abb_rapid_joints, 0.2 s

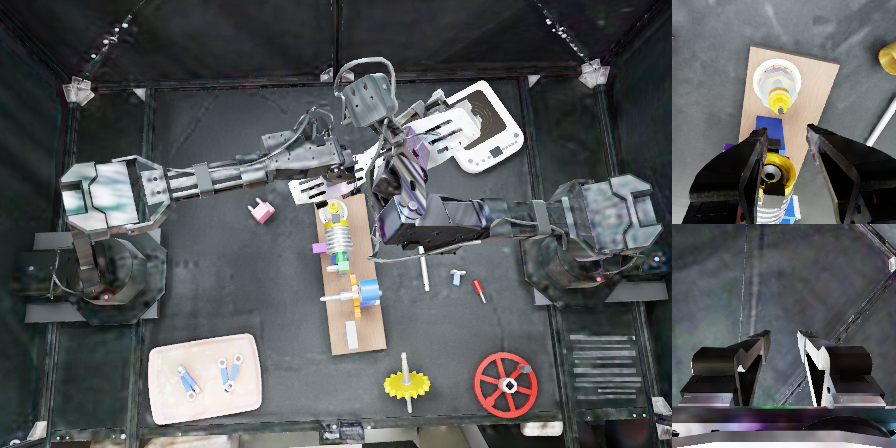R joints 5 18 -44 -74 120 28, 149 -110 449, 85 -29 -44, -11 72 -68, 23. L joints 15 23 -10 -1 75 -92, 118 16 131, 0 -2 -100, 33 -94 2, 27. Camera -158 24 1053, 23 -1 -97, -4 -100 0
T_ROB_R: MoveAbsJ [4.8,18.4,-43.6,-73.8,120.3,27.6], vmax, fine, tool0;
T_ROB_R: g_MoveTo 23.0;
T_ROB_L: MoveAbsJ [15.2,22.6,-9.8,-0.9,75.4,-92.4], vmax, fine, tool0;
T_ROB_L: g_MoveTo 27.5;

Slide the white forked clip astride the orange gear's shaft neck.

T_ROB_R: g_MoveTo 23.8;
T_ROB_L: MoveAbsJ [15.1,24.3,-13.2,-1.3,72.3,-83.8], vmax, fine, tool0;
T_ROB_L: g_MoveTo 23.2;
